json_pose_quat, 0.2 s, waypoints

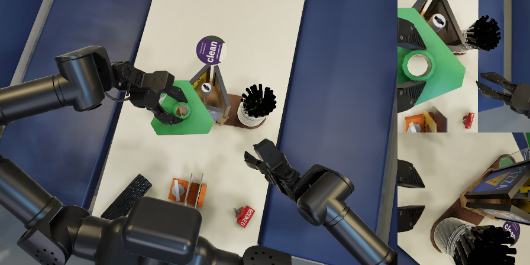R 331 -206 146, 34 40 -85, 76 -64 0, 29. L 386 43 284, 0 -57 -82, -100 1 0, 52. Camera 166 -68 1259, 17 4 -98, 22 -98 -1
{"right": {"position": [0.331, -0.206, 0.146], "rotation": [0.116, -0.872, -0.406, -0.248], "gripper": 0.029}, "left": {"position": [0.386, 0.043, 0.284], "rotation": [0.213, 0.671, -0.678, 0.213], "gripper": 0.052}}

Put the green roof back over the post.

{"right": {"position": [0.331, -0.207, 0.146], "rotation": [0.117, -0.870, -0.407, -0.253], "gripper": 0.030}, "left": {"position": [0.416, 0.029, 0.288], "rotation": [0.224, 0.637, -0.709, 0.203], "gripper": 0.030}}
